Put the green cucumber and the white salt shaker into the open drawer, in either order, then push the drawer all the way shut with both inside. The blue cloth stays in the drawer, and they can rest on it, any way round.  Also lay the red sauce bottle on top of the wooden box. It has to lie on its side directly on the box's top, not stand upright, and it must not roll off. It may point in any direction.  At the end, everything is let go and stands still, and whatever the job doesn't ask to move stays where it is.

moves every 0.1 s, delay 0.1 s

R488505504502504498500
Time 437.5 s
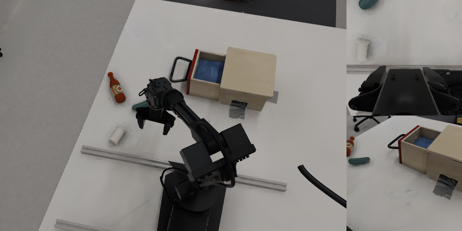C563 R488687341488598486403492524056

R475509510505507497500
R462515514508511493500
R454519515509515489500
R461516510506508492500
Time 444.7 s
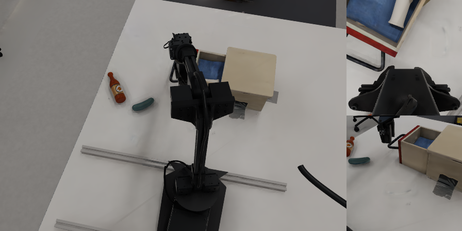C563 R501690377501600496467504594031

R469505492502487500500
R478503496502492500500
R488501500502495500500
R496500501502498500500
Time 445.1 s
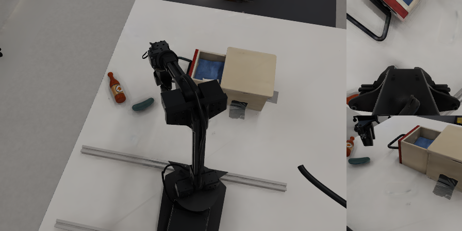C563 R492692374502600497455503589031

R499499502
R499499503
R499499503
R499499502
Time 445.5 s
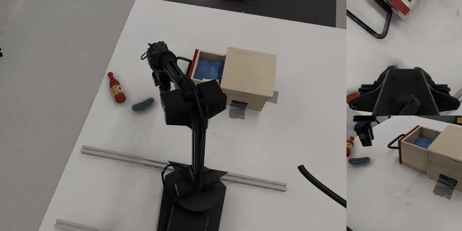C563 R492692374501600497454503589031

R499499502
hold
hold
hold
R492506499501500501525
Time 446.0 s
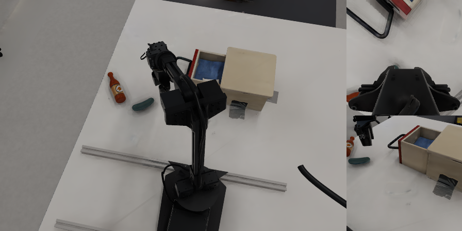C563 R491692375501600498454502589031

R484512496500500500525
R473523492499500500513
R466534489
R474539489
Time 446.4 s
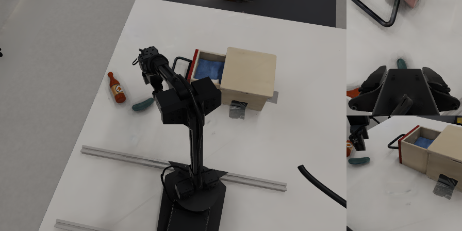C563 R482698374500600502455498589055

R482539491498499498500
R492531494
R499523495
R502512498
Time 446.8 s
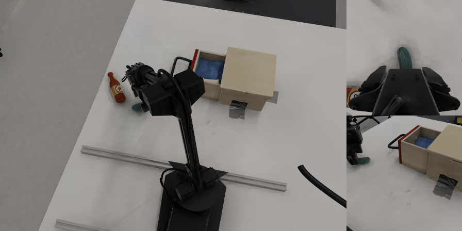C563 R476710372500600501455499589055

R502505498
R502502499
R502502499
R502502499
R502502499
R501502499
hold
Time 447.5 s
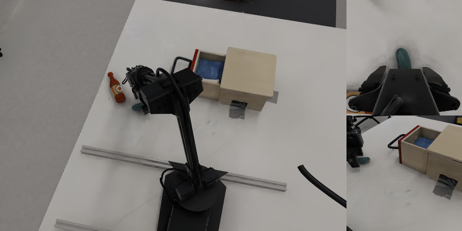C563 R477711372500600500455500589055

hold
hold
hold
R501501500499500500460
R501500500500500500460
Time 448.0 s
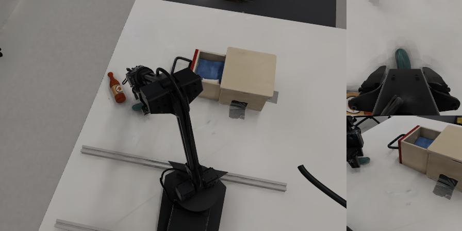C563 R477712372500600500455500589041

R500500500500500500460
R499499500500500501478
R500500500500500501481
R500500500500500500482
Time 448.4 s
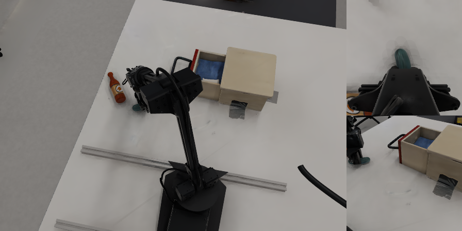C563 R477712372501600500455501589019

R499499501500500500482
R500488500
R501477500
R510461506500502501490
R518447512501503501490
R531447521503504501490
R544454527503506501490
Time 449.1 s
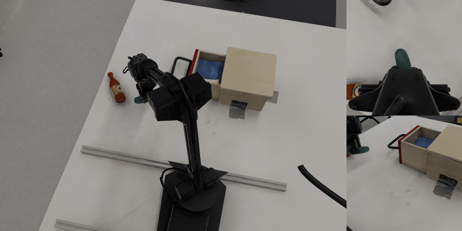C563 R482695374502600498455502589019

R553466529502508501490
R557474530502508501490
R560480530501508500490
R560484530500508500490
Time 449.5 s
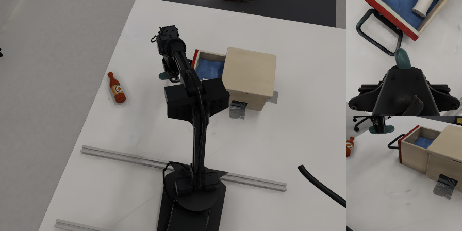C563 R504683386501600502462499592019

R557493528499507501490
R554501525498506501490
R541519518499506501490
R529534512499505501490
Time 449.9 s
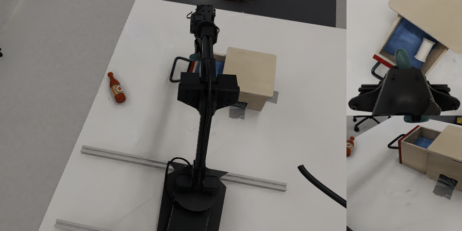C563 R524683396502600500469500595019

R515539506
R506540502
R500529500
R500520499
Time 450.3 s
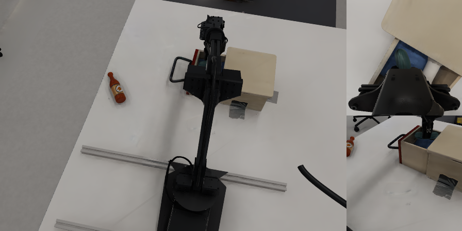C563 R528697398501600499470501595019

R501510499
R501504499
hold
hold
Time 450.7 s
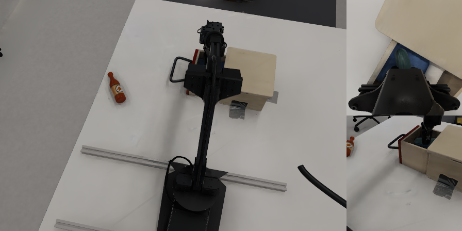C563 R528699398501600499470501595019

hold
hold
hold
hold
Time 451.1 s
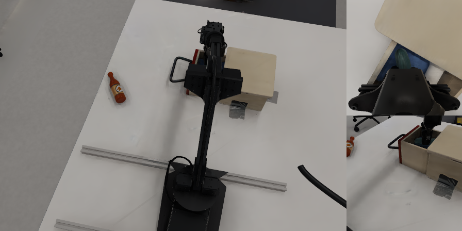C563 R528699398501600499470501596019

hold
R500500500500500500514
R500500500500500500509
R500500500500500500506
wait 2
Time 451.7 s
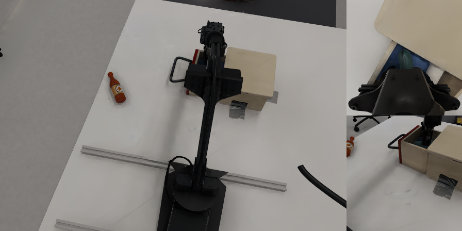C563 R528699398501600499470501596028

hold
R500487500
R499473500
R485465502501492500500
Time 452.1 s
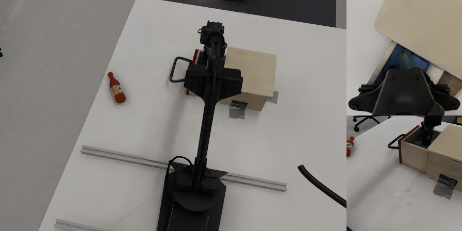C563 R528698397500600497470503596028

R472460504502484500500
R450472504502472500500
R430484505502462500500
R423502503500458500500
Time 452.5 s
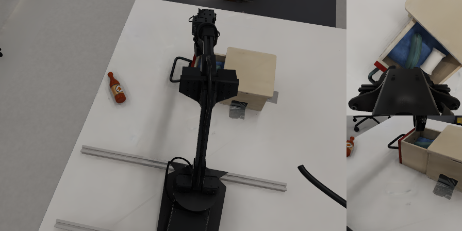C563 R514688399500600500440501580028

R427514502500458500500
R447531501500468499500
R464544499499477499500
R482537499499488499500
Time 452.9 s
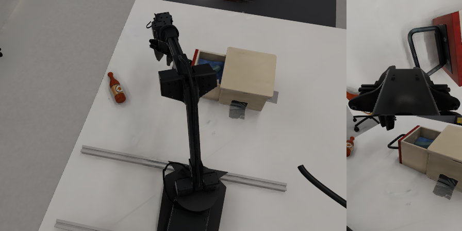C563 R490697400500600501409499542028

R493527497498496499500
R499513499
R500504500
hold
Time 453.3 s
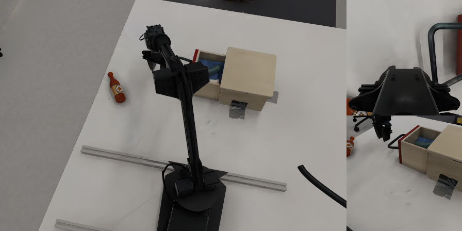C563 R489704400500600499408501539028

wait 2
R506499499
R512499497
R522498495
R530497496
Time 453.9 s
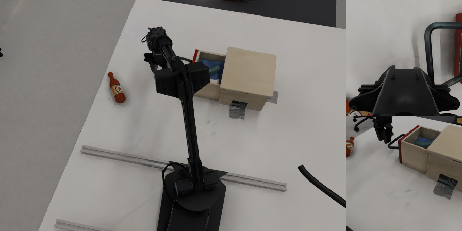C563 R492706398501600496407502537028

R534494496
R540495495501503500500
R542495494501504500500
R542494495501504500500
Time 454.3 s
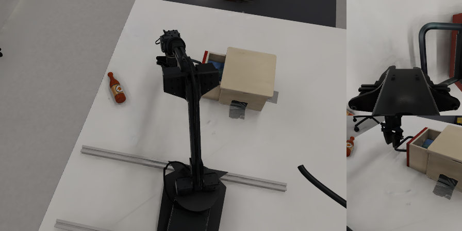C563 R503706395499600497407501536028

R535495496501503499500
R529495497501503499500
R523495498
R521496498
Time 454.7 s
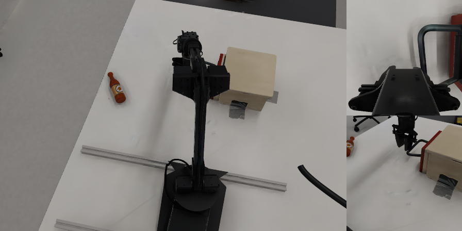C563 R513705394499600497407500537028

R515496499
R510496500
R506496501
R506496501
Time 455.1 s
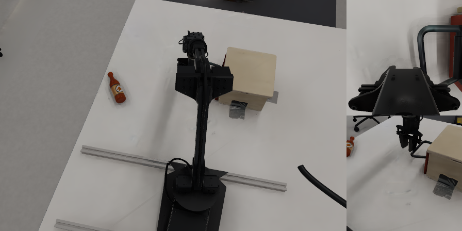C563 R515705393499600497408500538028

R506497501
R506497501
R505497501
R504498500
R503499500
R503499500
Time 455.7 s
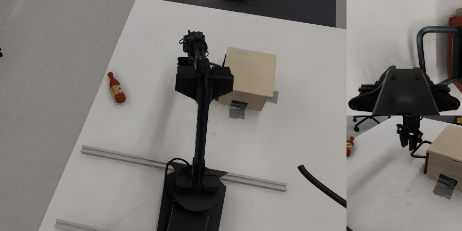C563 R515704394499600498408500538027

R503500500
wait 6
R490495502500500500529
R479490504500500500529
R460489501501486500517
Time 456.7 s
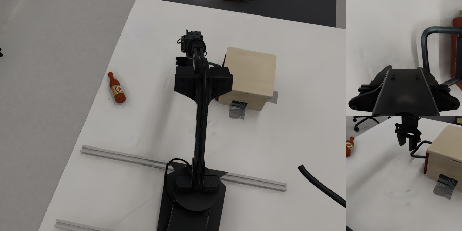C563 R514703395500600500407500538053

R443491495500473500500
R426493490499460501500
R414495486499450501500
R423496485499458501500
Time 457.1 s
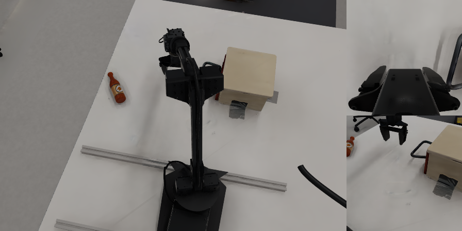C563 R496700393500600500400500494055

R432496486499467501500
R448499488499477500500
R461500490499486500500
R474502491498492500500
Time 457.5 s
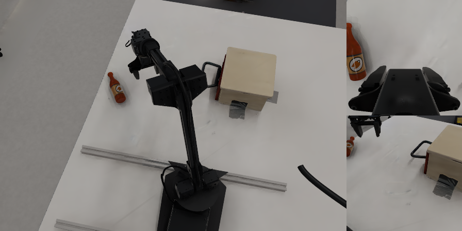C563 R478697391500600503407501464055

R483503492498495500500
R487504493498496500500
R488503494498497500500
R488503494498497501500
R488503493498496501500
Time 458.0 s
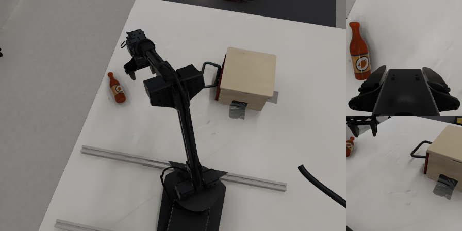C563 R477697391500600502407501463055

R490502495498497500500
R494501497
R496501498
hold
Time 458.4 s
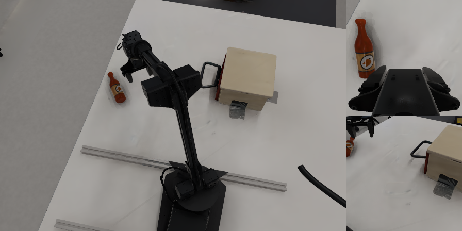C563 R475698390500600501408501460055

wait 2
R489501497
R478503494
R463510490500500500500
R454517486500501500500
